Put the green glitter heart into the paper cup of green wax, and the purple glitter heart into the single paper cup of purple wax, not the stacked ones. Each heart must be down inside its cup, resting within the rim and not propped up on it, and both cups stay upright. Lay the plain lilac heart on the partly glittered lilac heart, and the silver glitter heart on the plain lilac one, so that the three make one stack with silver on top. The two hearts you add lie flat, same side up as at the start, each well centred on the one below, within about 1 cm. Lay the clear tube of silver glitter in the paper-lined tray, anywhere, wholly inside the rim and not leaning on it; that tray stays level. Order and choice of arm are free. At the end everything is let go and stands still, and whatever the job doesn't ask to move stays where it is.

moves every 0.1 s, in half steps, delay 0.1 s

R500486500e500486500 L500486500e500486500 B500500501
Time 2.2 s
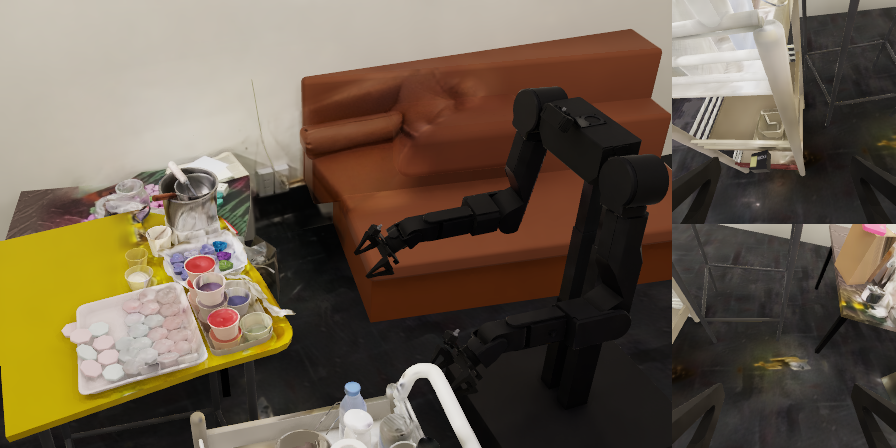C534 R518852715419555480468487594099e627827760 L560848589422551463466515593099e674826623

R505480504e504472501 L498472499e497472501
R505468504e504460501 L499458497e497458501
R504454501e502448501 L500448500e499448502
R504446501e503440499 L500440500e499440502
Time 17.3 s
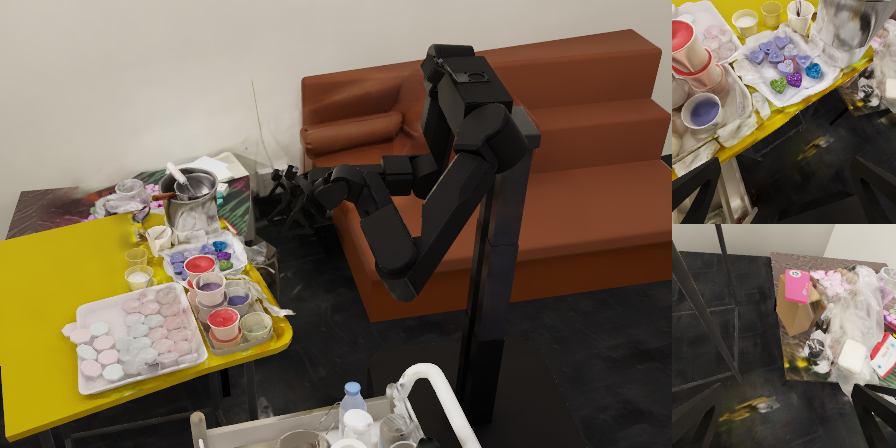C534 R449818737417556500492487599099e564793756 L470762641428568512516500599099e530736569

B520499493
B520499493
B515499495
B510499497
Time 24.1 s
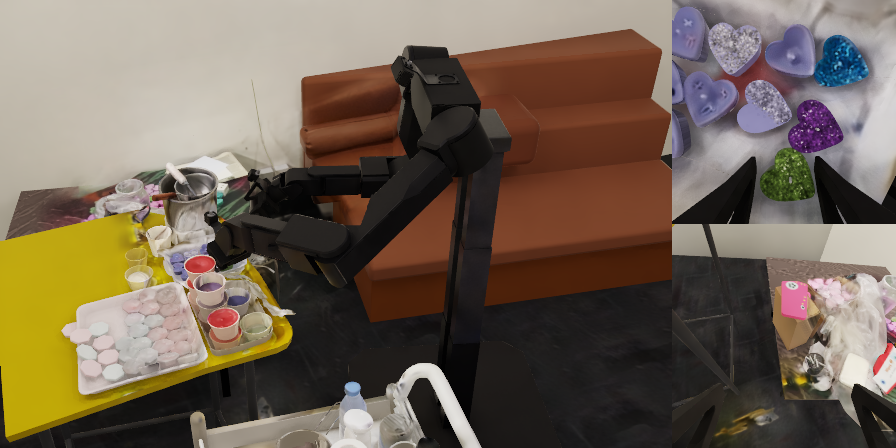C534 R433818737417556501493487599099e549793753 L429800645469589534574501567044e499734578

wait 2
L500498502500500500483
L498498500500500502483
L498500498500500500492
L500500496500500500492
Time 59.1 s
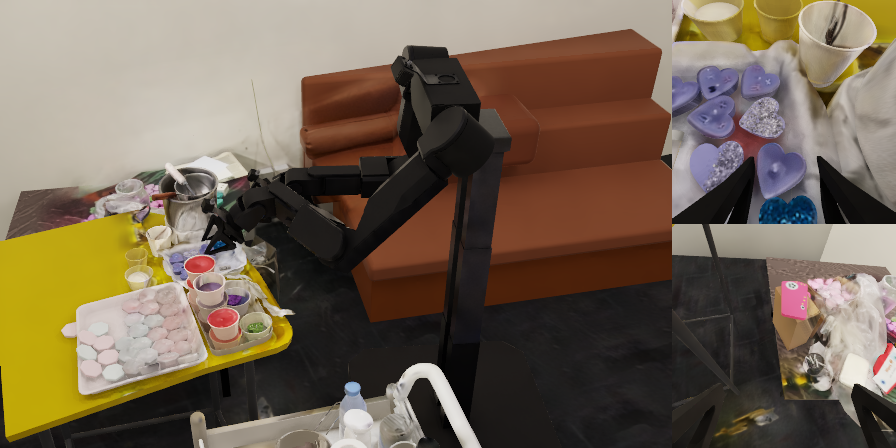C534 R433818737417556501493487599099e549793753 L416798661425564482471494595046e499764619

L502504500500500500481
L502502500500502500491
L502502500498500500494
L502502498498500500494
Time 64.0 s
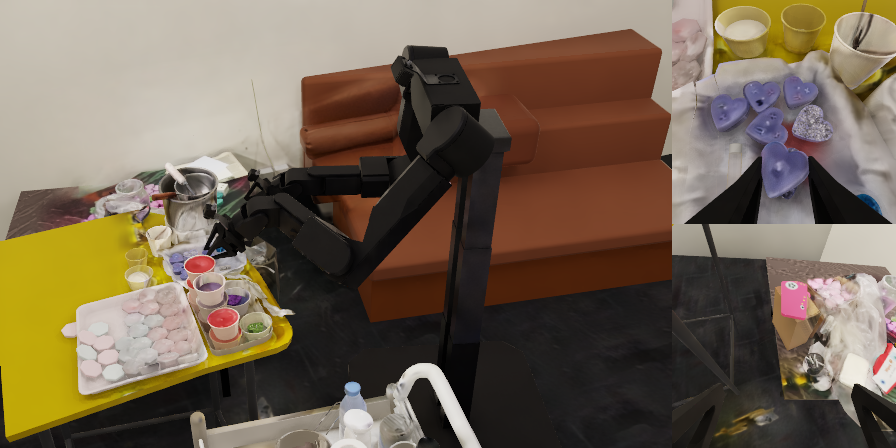C534 R433818737417556502493487599099e549793753 L418795650423563487480497598034e503763604

L506512497
L506510499
L506510499
L504510498
L504508498
L500500500500500500500
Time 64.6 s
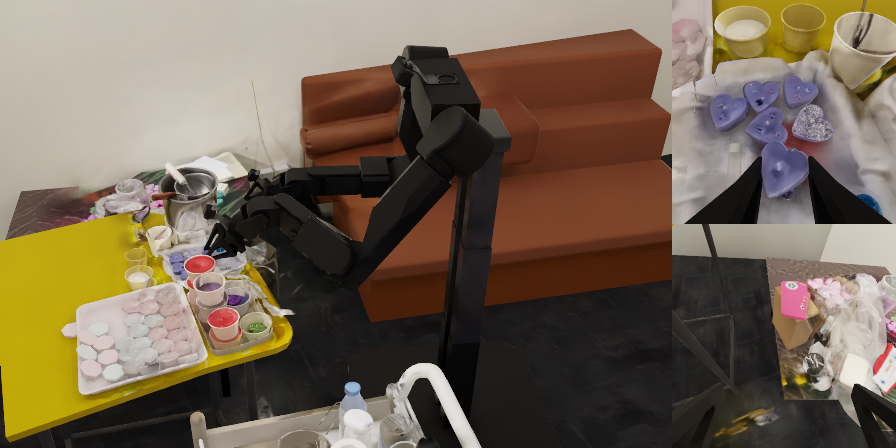C534 R433818737417556502493487599099e549793753 L418795650423563487480497598034e503763604

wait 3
L500500500500500500527
L500500500500500500527
L500496502500500500517
L496488504
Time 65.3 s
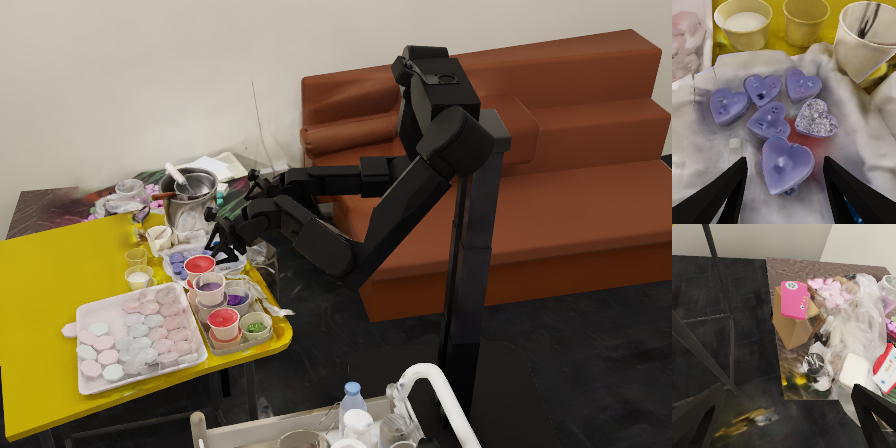C534 R433818737417556502493487599099e549793753 L419797650424564486480498598059e503764604

L494486503
L496490502
L498492502
L498480498
L498468496
L494448495500504502500
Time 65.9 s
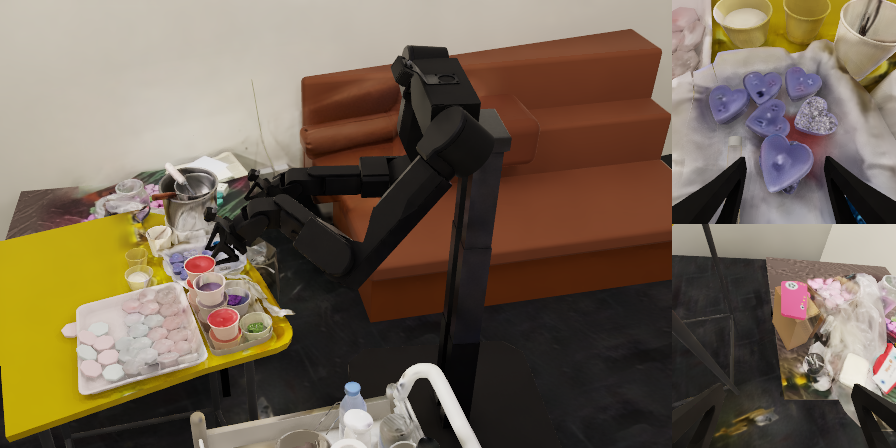C534 R433818737417556502493487599099e549793753 L419795650425565487480496598060e502762603

L497440494498508500500
L491450491497518492495
L484466495495526486495
L483476492493526483500
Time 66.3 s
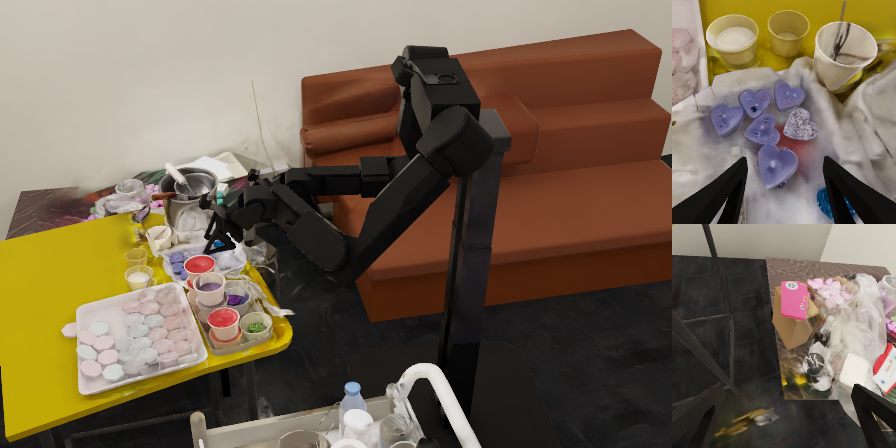C534 R433818737417556502493487599099e549793753 L418788652429571496493498600055e498755599

L485484493494524481500
L481488488494524481494
L479492484494522481494
L478496480492520481491
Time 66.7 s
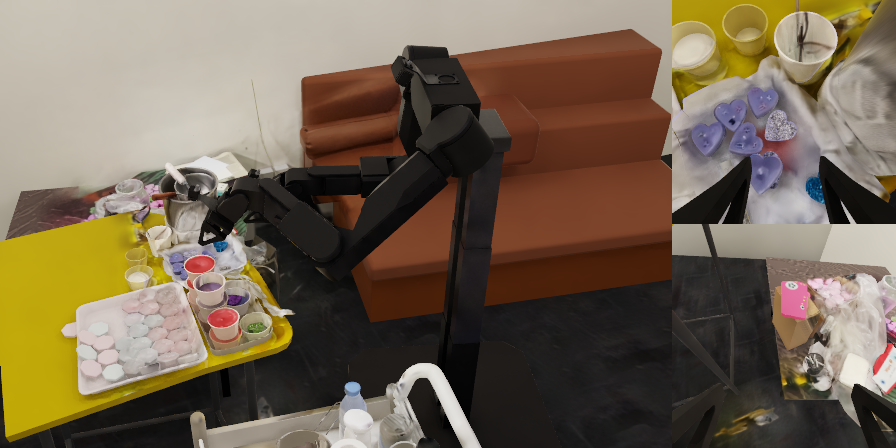C534 R433818737417556502493487599099e549793753 L416785655441581509515499599048e495746595

L477498482492522481494
L477504482493518483500
L476508480495512488500
L479526486497504492500
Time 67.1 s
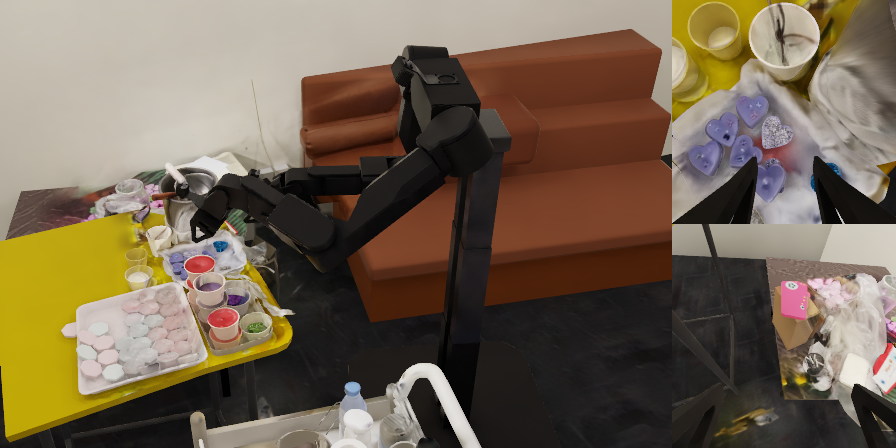C534 R433818737417556502493487599099e549793753 L413785655454587516532500595042e492740595

L481540490
L488540501
L492536501
L498528496
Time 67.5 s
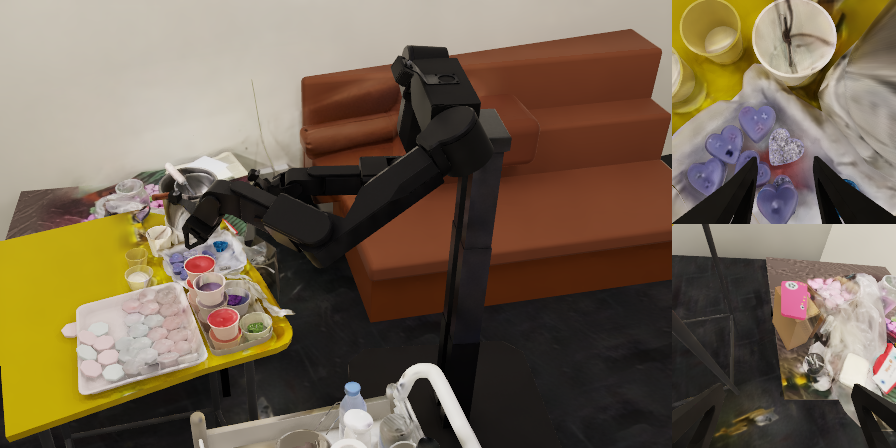C534 R433818737417556502493487599099e549793753 L409790655453587515531500595042e490740597

L505520494
L506512497
L504510496
L504510498
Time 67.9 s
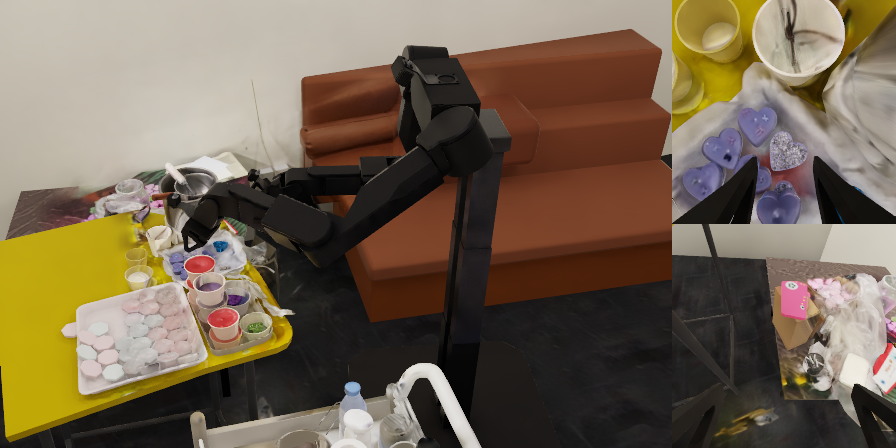C534 R433818737417556502493487599099e549793753 L409791654454588515531500595042e490740598

L504510496
L504508496
L502506498
hold
hold
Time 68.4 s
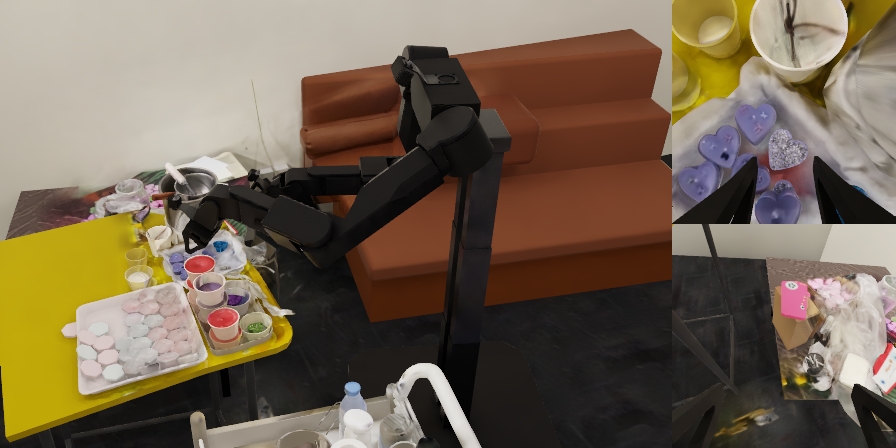C534 R433818737417556502493487599099e549793753 L409792654455588514531500595042e490741598

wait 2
L498504502
L497508506
L497508508
L497510512
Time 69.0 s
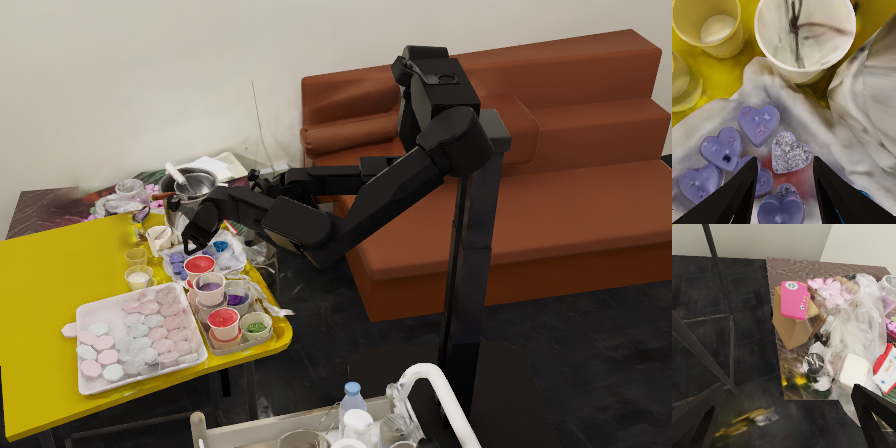C534 R433818737417556502493487599099e549793753 L409794654455588514530500595042e490741599

L495510510
L497510506
L500504504
hold
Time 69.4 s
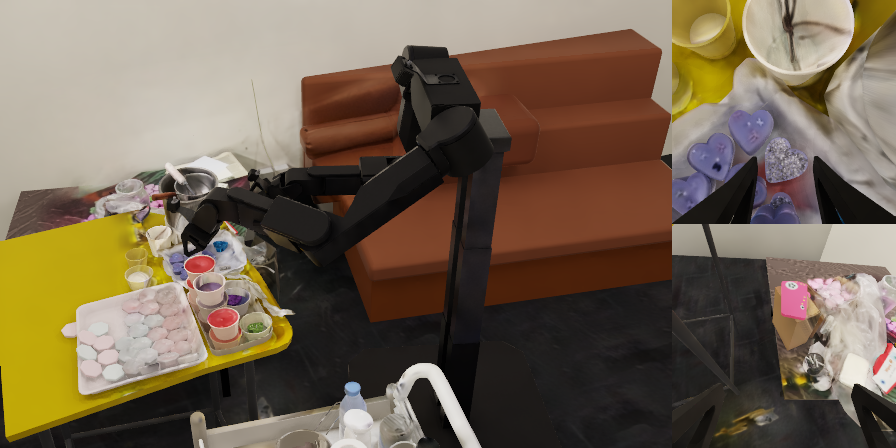C534 R433818737417556502493487599099e549793753 L408795655455588514530500595042e490741601

L502498504
L502498504
L502498504
L502498504
L500498504
L500498504
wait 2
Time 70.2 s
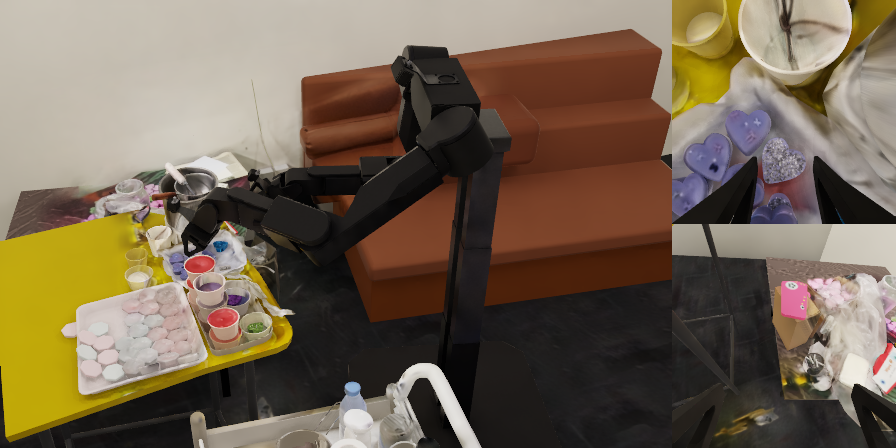C534 R433818737417556502493487599099e549793753 L408795656455588514531500595042e490742601

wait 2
L498504498
L498510500
L498512498498500500500
L498514498
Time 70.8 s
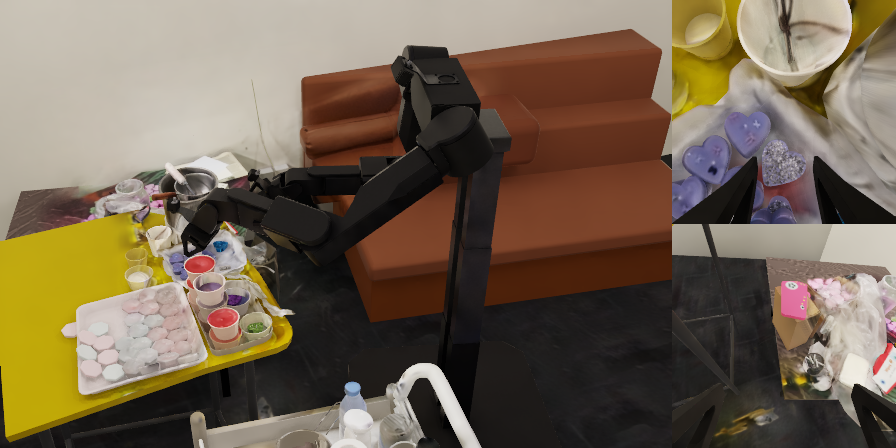C534 R433818737417556502493487599099e549793753 L408796656455588515531500595042e490742601

L498514498
L498510498
L500508500
L500504502
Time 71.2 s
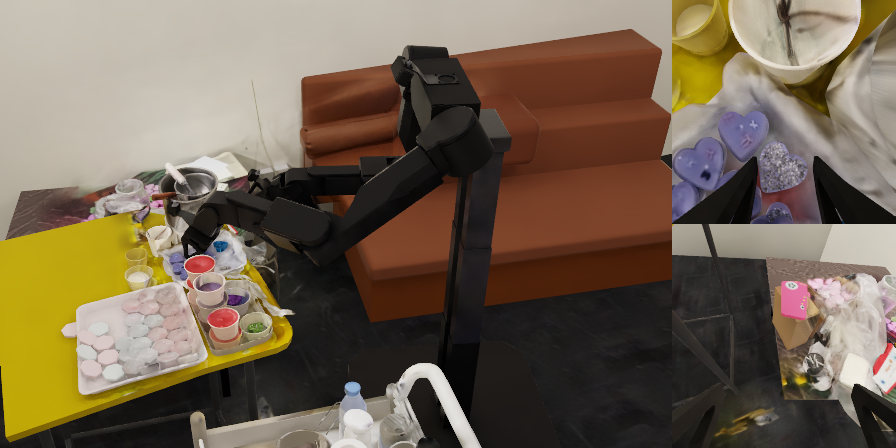C534 R433818737417556502493487599099e549793753 L408798656455588514531500595042e490742602

L502504504
L502504504
L502502504
hold
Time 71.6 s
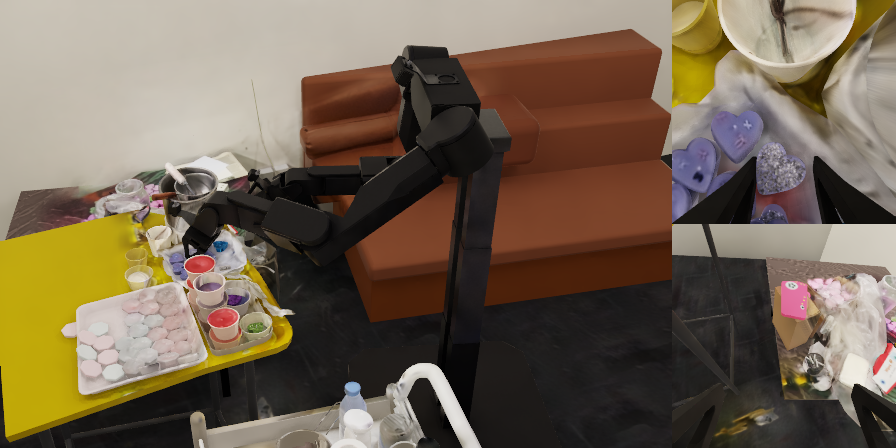C534 R433818737417556502493487599099e549793753 L408799657455588515531500595042e490743602

hold
L500500500500500500484
L498500500500500500484
L500498500500500500492
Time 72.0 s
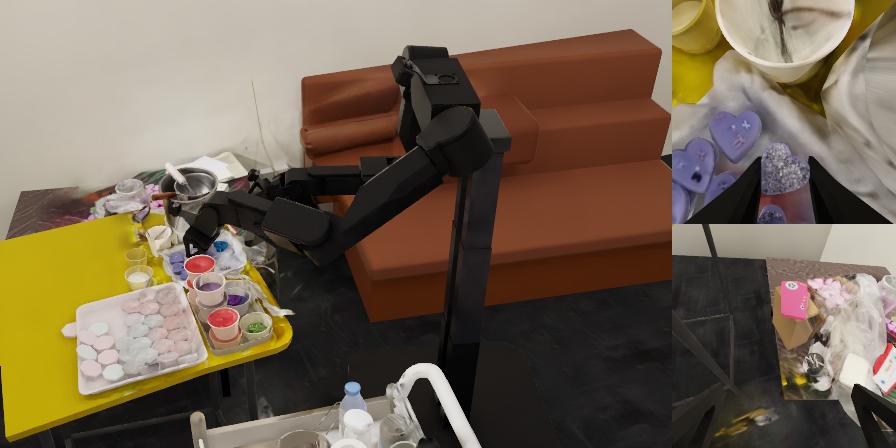C534 R433818737417556502493487599099e549793753 L408799657455588515531500595034e490743603

L500498500500500500492
L500498500500500500492
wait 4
L496488498
L494478495
L489458491
L487446485
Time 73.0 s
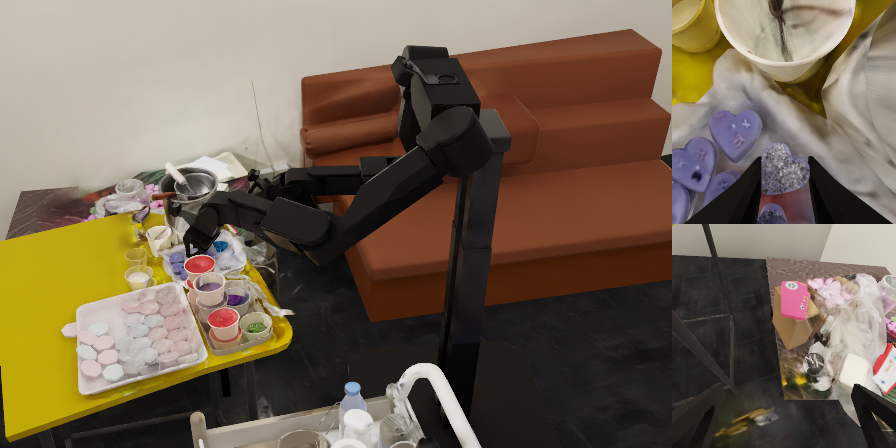C534 R433818737417556502493487599099e549793753 L409799656457589514531500595034e489742602

L491426483
L498418476
L516430475502486504490
L532444483502476504490
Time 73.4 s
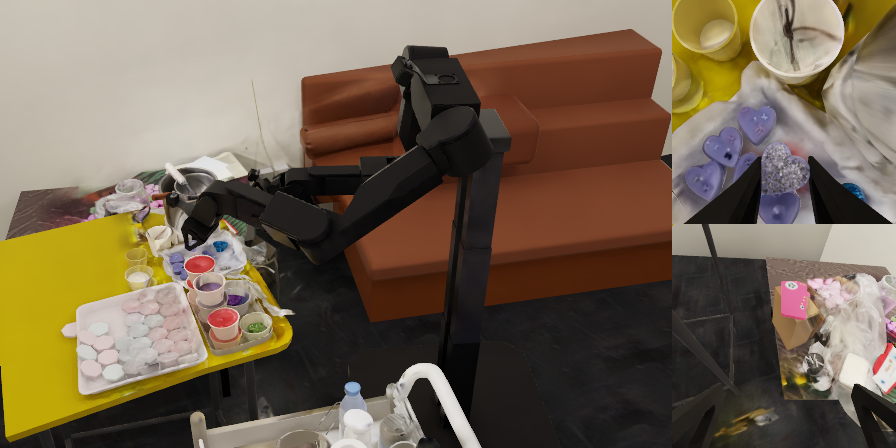C534 R433818737417556502493487599099e549793753 L410788652457590510525501597034e490739598

L548454498502478504490
L558462501504474504490
L558474497502474502490
L554478497502478500490
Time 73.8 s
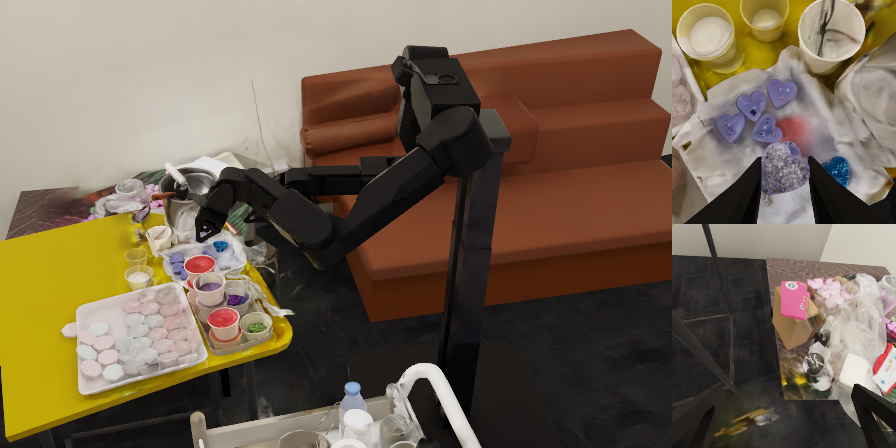C534 R433818737417556502493487599099e549793753 L419781650454589500502501600034e491739595

L532484499502488502490
L516494501500496502490e497480492
L508504495e495480493
L501498492496498502490
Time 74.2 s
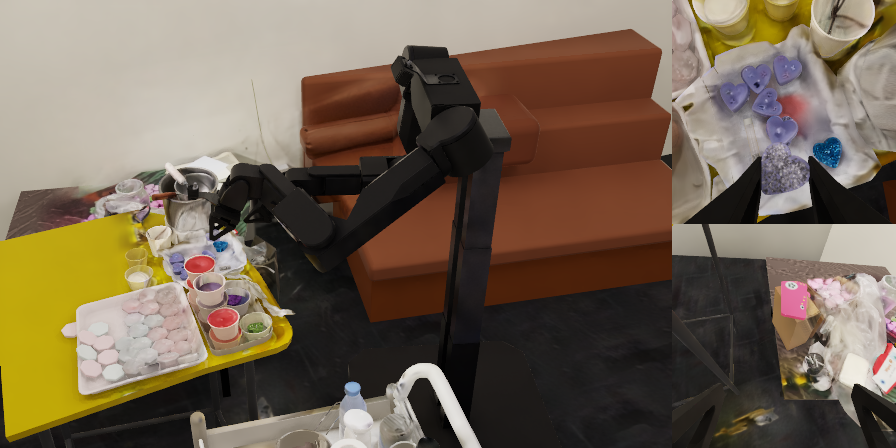C534 R433818737417556502493487599099e549793753 L425783651455589497496501600034e491740595

L489502493
L482518498
L484528497
L492532501
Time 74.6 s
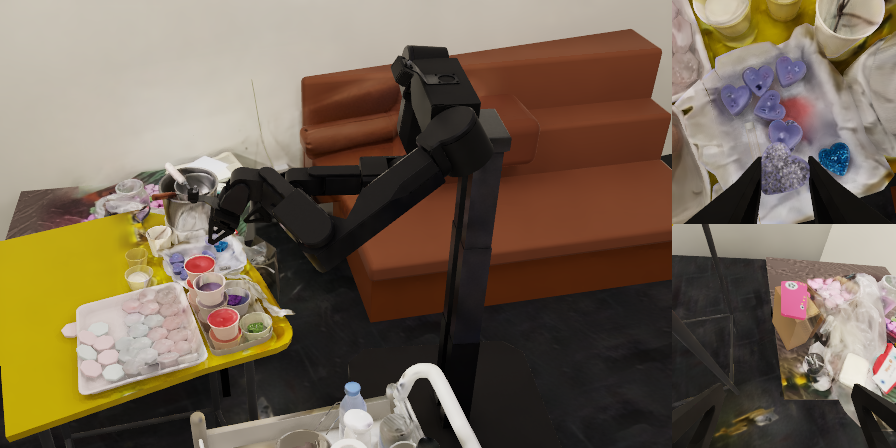C534 R433818737417556502493487599099e549793753 L422785650452588496495502600034e491740596

L496516500
L498502498
L496496498
L496496498
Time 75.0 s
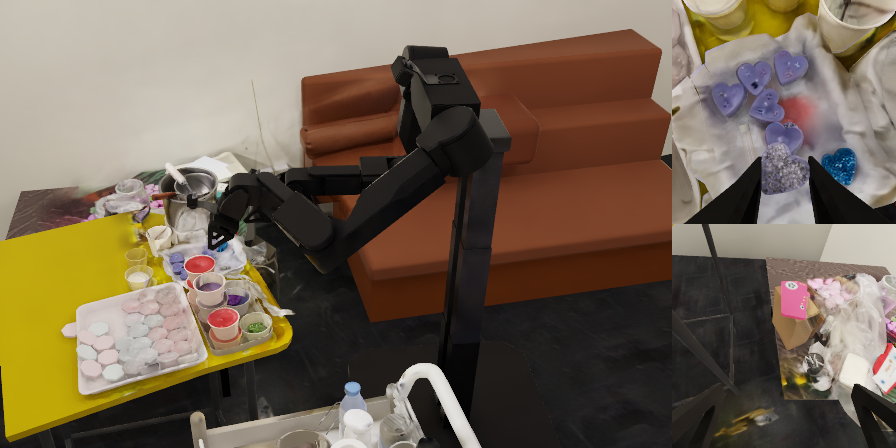C534 R433818737417556502493487599099e549793753 L422787650453588496494502600034e492742597

L496496498
L498496498
L498496498
L498496500
L498496500
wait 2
L496502500
L492508499
L492512499
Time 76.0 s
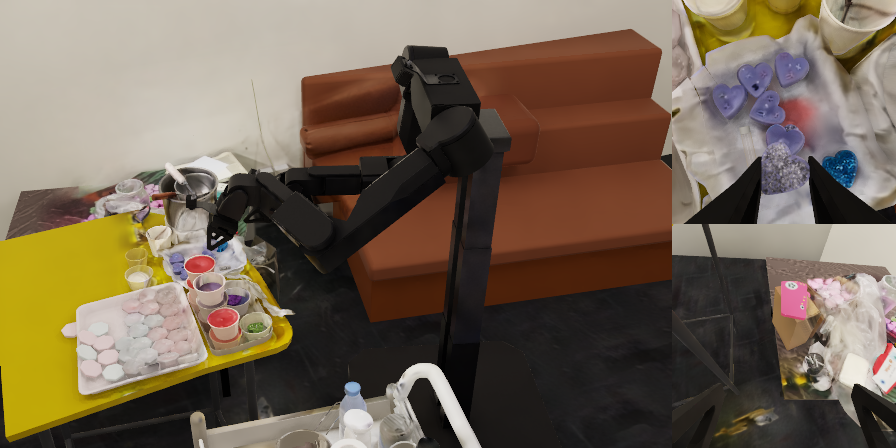C534 R433818737417556502493487599099e549793753 L421788650453588496494501600034e492742597

L492512501
L498512502
L500516500
L498518502
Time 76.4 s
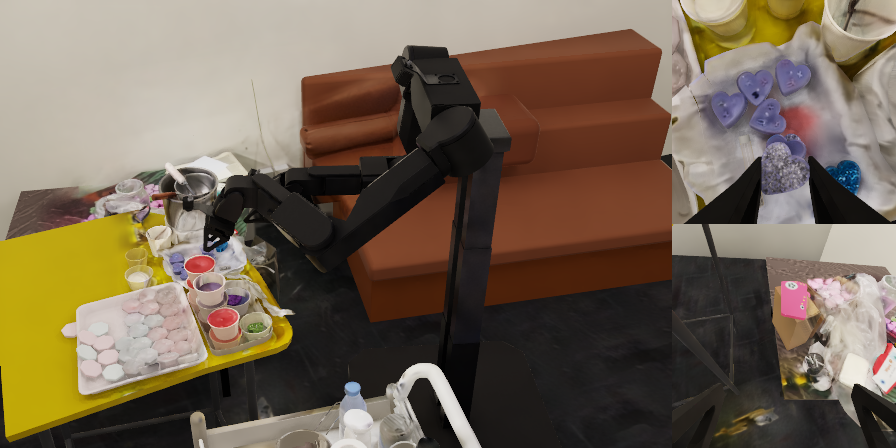C534 R433818737417556502493487599099e549793753 L419789649452588496494501600034e491743598

L498520502
L500514502
L502514500
L502516500
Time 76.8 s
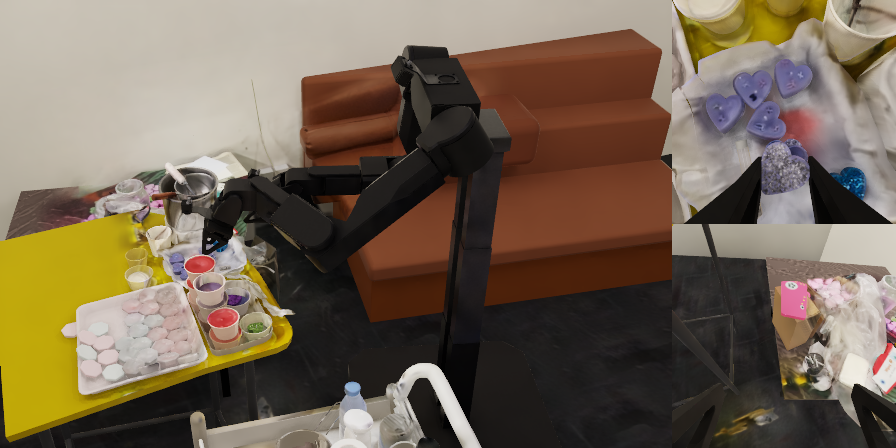C534 R433818737417556502493487599099e549793753 L418791649452588496494501600034e492744599

L504518502
L504518504
L504512504
L506512503
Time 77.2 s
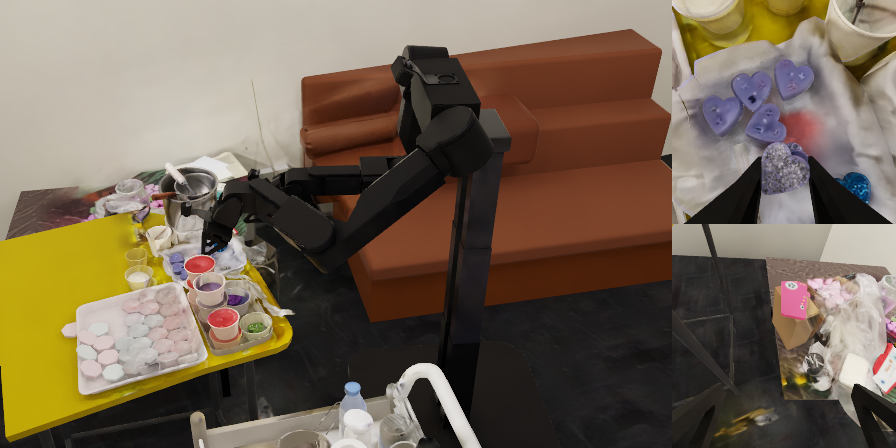C534 R433818737417556502493487599099e549793753 L418792649452588496494501600034e492744599

L506512501
L506512501
L508512501
L506510501
L500500500500500500490
L500500500
hold
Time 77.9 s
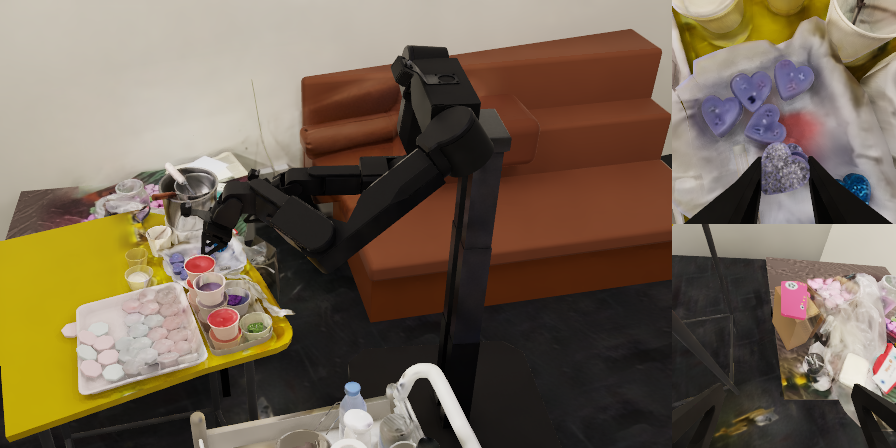C534 R433818737417556502493487599099e549793753 L417793649452588496494501600034e492745599

hold
L500500500500500500527
L500500500500500500527
L500498500500500500519
L498494502
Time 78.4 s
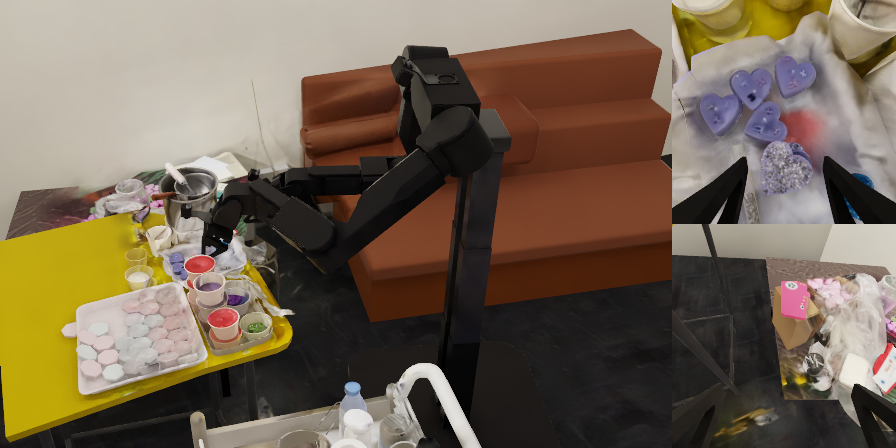C534 R433818737417556502493487599099e549793753 L418794649452588496493501600060e492745599

L498492502
L498492500
L498492502
L498484500
L500474496
L503452492
L503432492
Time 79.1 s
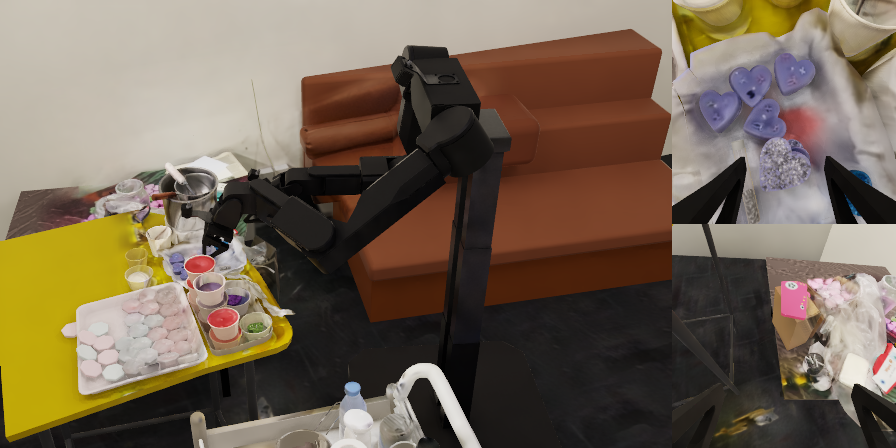C534 R433818737417556502493487599099e549793753 L419791650454589497493500600060e492744597

L520428480499506514500
L541436471498512520500
L565442471498516520500
L574446474498516522500
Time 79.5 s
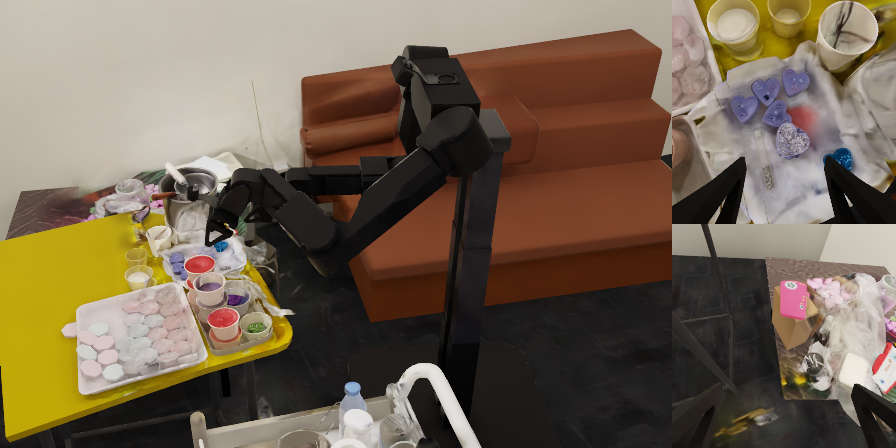C534 R433818737417556502494487599099e549793753 L424777645444583499498500600060e495740589

L565462486499514514500
L551474490501510506500
L525484494500506504500
L512494495
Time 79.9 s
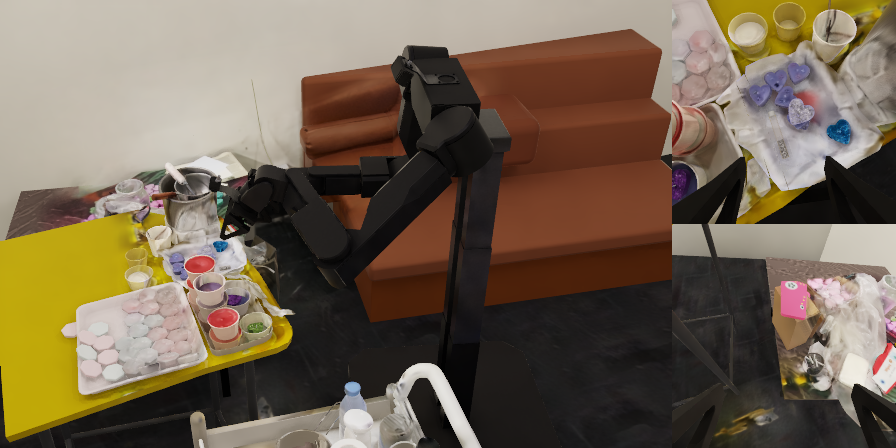C534 R433818737417556502493487599099e549793753 L433771643438578503505500600060e500739581

L505500494
L505500494
L505500494
L505502494
L502502496
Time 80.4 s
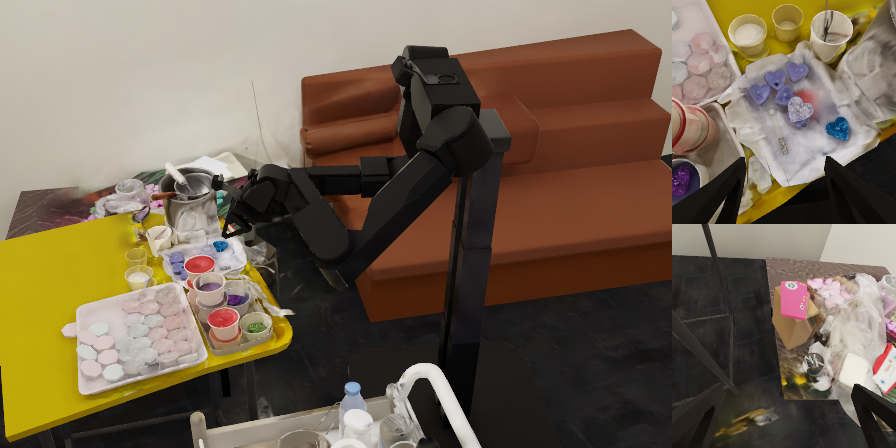C534 R433818737417556502493487599099e549793753 L434771643438578503505500600060e500738580

hold
hold
hold
hold
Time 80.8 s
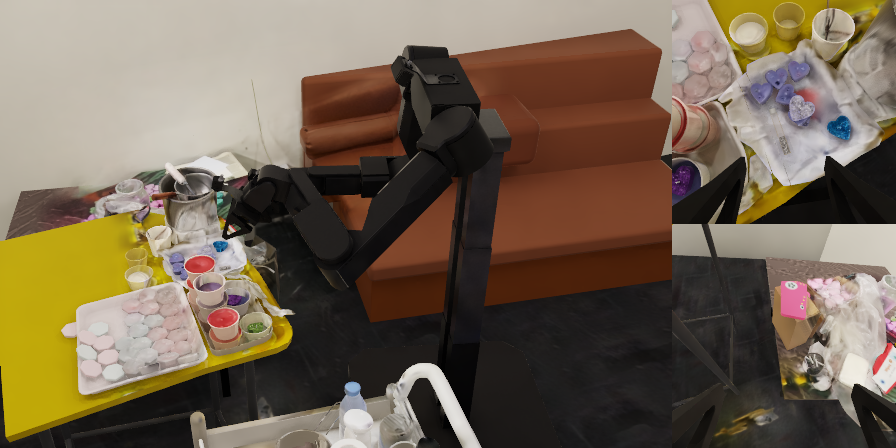C534 R433818737417556502493487599099e549793753 L434771642438578502505501600060e500738580

hold
hold
hold
hold
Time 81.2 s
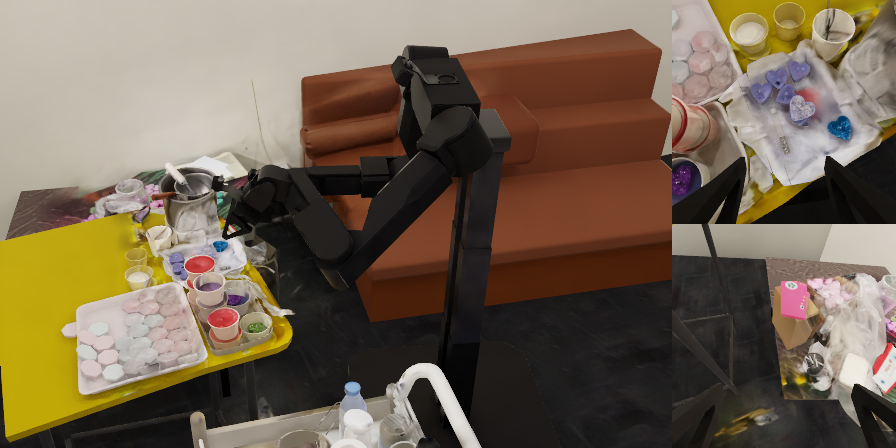C534 R433818737417556502493487599099e549793753 L434771642438578502505501600060e500738579

hold
hold
hold
hold
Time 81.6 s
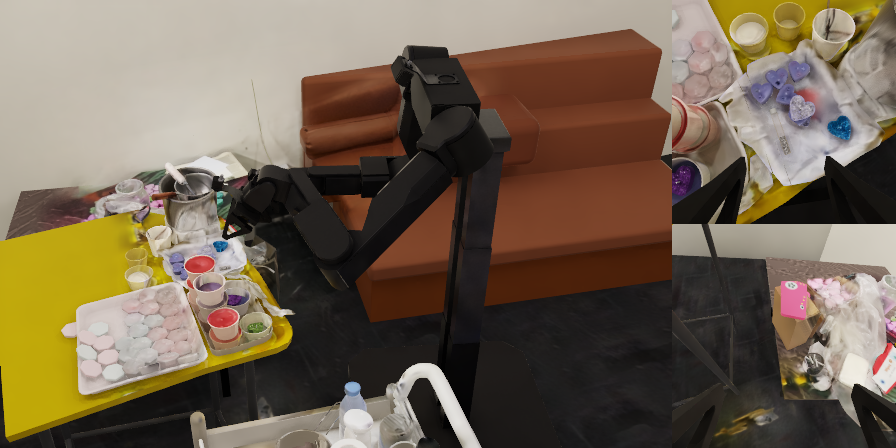C534 R433818737417556502493487599099e549793753 L434771642438578502505501600060e500738579

hold
